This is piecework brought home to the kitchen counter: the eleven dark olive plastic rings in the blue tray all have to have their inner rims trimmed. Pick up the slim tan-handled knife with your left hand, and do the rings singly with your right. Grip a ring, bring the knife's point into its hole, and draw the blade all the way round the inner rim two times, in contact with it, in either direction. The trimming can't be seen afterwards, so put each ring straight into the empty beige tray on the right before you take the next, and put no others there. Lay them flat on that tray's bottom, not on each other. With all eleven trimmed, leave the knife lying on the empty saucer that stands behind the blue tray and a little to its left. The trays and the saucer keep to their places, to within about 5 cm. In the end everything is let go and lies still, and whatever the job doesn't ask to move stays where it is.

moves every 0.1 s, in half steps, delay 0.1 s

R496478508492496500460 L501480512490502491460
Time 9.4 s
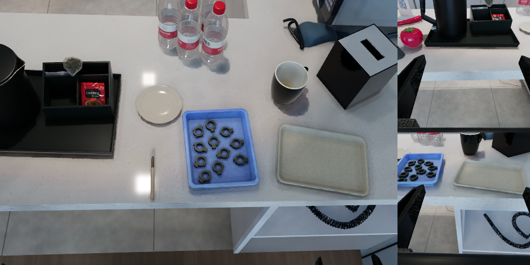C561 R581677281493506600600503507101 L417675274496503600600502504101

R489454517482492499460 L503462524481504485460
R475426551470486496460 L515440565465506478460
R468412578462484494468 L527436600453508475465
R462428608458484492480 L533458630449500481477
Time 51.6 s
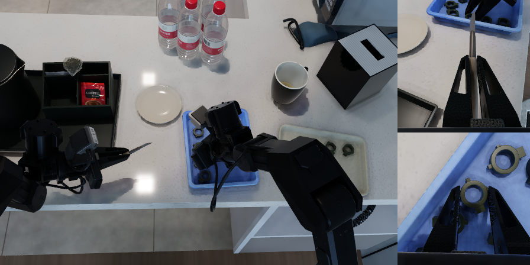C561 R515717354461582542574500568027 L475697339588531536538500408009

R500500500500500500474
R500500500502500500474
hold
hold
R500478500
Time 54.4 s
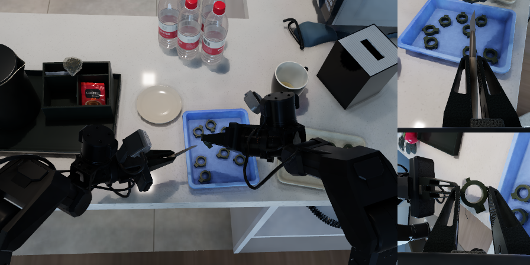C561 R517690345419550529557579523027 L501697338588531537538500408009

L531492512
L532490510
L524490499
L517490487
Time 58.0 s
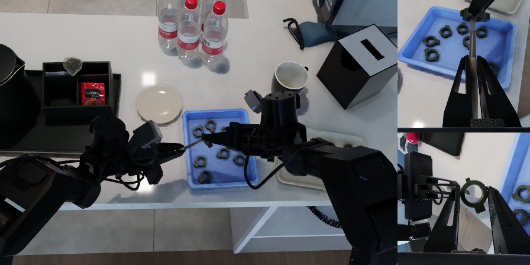C561 R517689345418550529557579524027 L505693340587532537539500408009

L515510485
L519518487
L516522497
L512524503
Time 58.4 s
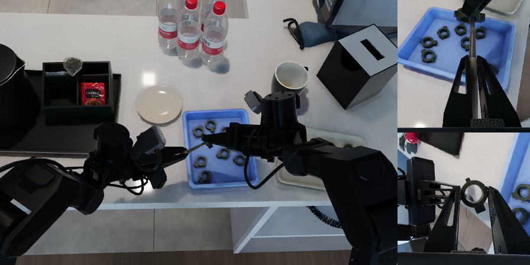C561 R517689345419550529557579523027 L507695339587531538540501408009

L505520512
R498496500 L501516518
R498496500 L493508520
L489502519
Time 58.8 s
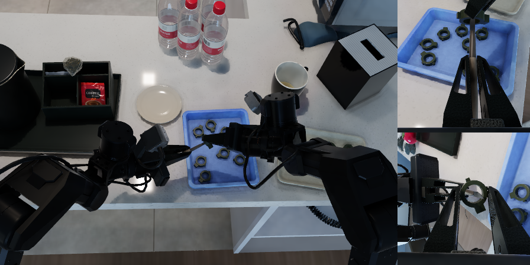C561 R517690346419551529557579523027 L509696341588530536538500407009

L483494515
L481486513
L488488497
L497492482
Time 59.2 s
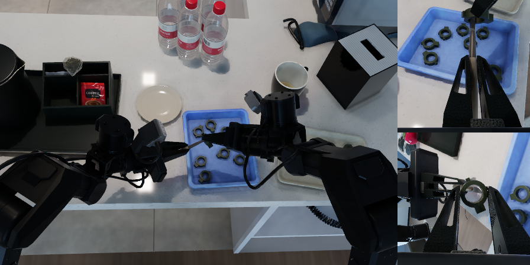C561 R517689346419550530557579524027 L507695342588531535537499407009

L501498482
L501498488
L498496496
L498498498
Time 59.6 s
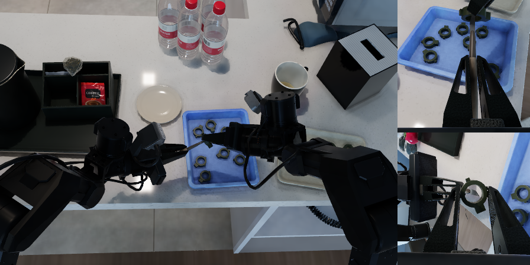C561 R517689346419550529557579523027 L507695341588531536538500407009

hold
hold
R522494507500500498490 L480506491
R543486516502502496490 L465512486
R588494531505512480490 L427518484
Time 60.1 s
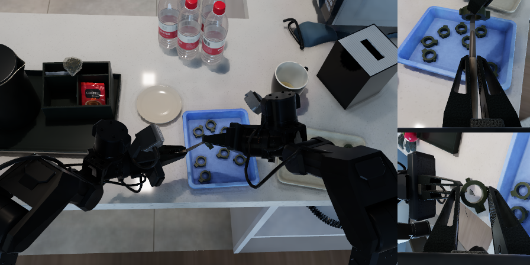C561 R520689346419552528558578523027 L505696339588531536538500407009

R620508535508520466490 L396518488
R636520531506528458490 L378508501
R639528528507530452490 L375498509
R637530523507530448490 L401492513
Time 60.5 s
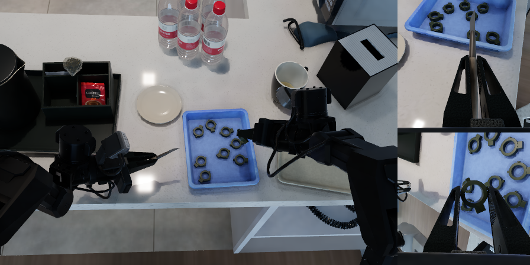C561 R545694352443571542581556515027 L484698337589531534536500407009

R637532523507530446490 L425494512
R637532521507530448490 L464498504
R637536519507530448490 L486500501
R627550519506528454490
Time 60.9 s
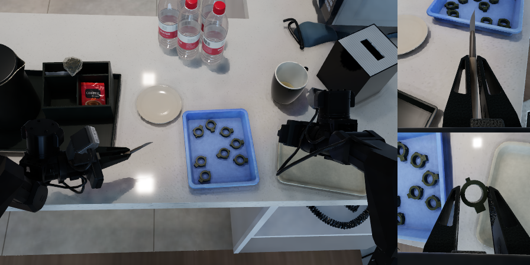C561 R572700357484582555598521498027 L475697339588531536538500408009

R617568516504524458490
R580582506499516474490
R542582500497508488490
R518558497498502494490
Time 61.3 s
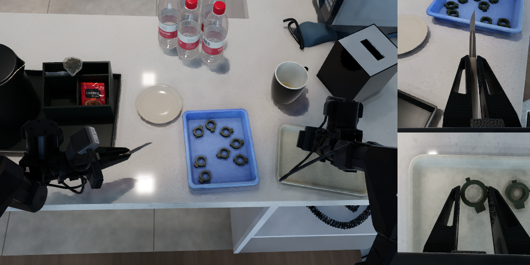C561 R588713360507581558599501487027 L475697339588531536538500408009

R508538496
R506516498
R506506500
R504504500
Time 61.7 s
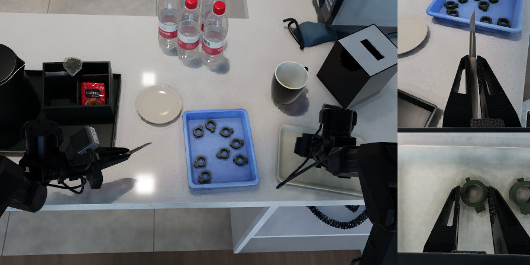C561 R588717359507581558599501487027 L475697339588531536538500408009

R504504498
R504502498
R504502498
R504502498
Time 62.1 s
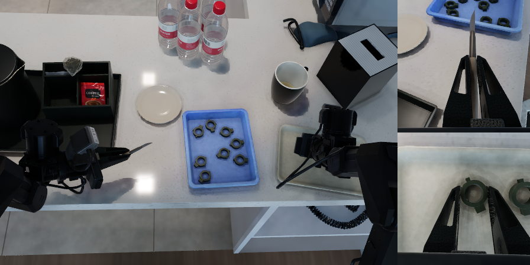C561 R589717360508581558599500486027 L475697339588531536538500408009

R504502498
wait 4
R500494500498500500520
R500488500498500500520
R490454499500496502517
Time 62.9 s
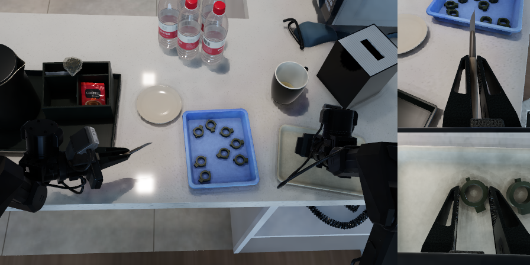C561 R589717359509582556599499486043 L475697339588531536538500408009

R480422501502490502500
R436416503508478500500
R392434500508468500500
R361468486502458502500
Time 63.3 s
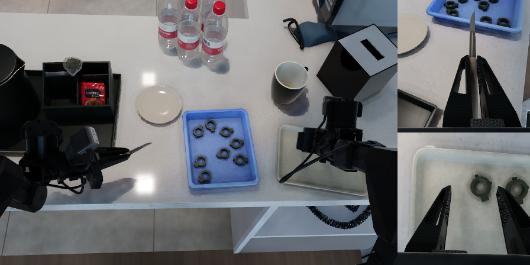C561 R580706357502582557600499498046 L475697339588531536538500408009

R359486484502456502500
R359490484504456502500
R357490484504456502500
R359498484504458502500
